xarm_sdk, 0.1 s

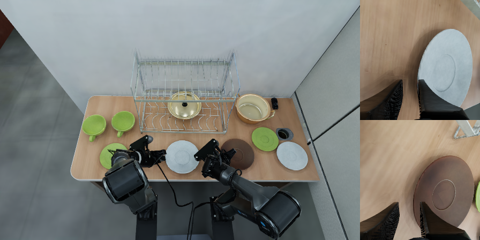R 174 -157 53, 38 -32 -87, 49 -72 49, 27. L 189 105 34, 28 -58 -77, 16 -76 63, 21. Camera -141 29 936, 51 -1 -86, 1 -100 1
right.set_servo_cartesian([173.8, -156.7, 52.9, 150.6, -6.8, 38.2])
right.set_gripper_position(229)
left.set_servo_cartesian([188.5, 105.2, 34.1, 140.4, -6.7, 17.7])
left.set_gripper_position(176)

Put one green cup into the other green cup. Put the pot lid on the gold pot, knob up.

right.set_servo_cartesian([229.6, -102.5, 66.1, 161.6, -25.2, 35.6])
right.set_gripper_position(265)
left.set_servo_cartesian([209.0, 150.5, 54.7, 144.9, -13.8, 15.9])
left.set_gripper_position(242)
